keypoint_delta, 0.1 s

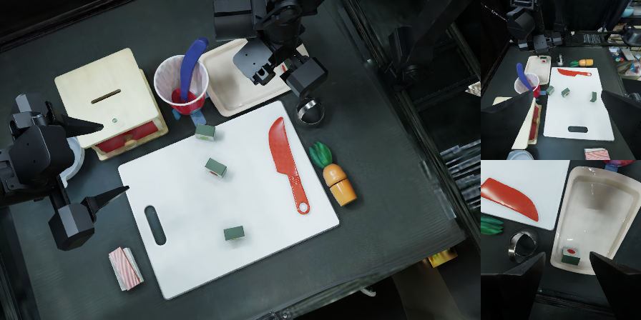R 70 759 354, 4 100 0, -62 3 78, 57. L -173 557 128, 71 61 34, 43 0 -90, 86. Camera 870, 0 98 22, 100 0 0

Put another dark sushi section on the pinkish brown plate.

R497499498496500503502500496
